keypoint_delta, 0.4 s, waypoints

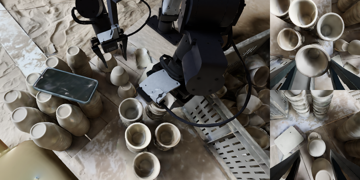R -63 453 338, 31 76 -57, -90 5 -43, 65. L 78 410 186, -22 96 -20, -67 0 75, 69. Camera 574, 0 89 45, 100 0 0

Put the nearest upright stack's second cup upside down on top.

R451484529538449493552504514 L497471526463475514462509530
